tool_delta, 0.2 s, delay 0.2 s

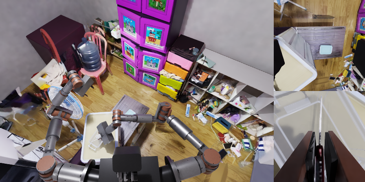R -283 1148 328, -55 83 -7, -47 -24 85, 9. L -377 996 647, 6 98 20, 53 -20 82, 71. Camera 1548, 0 84 54, 100 0 0

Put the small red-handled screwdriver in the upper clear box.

R499499502500501500515 L500500500500500500501
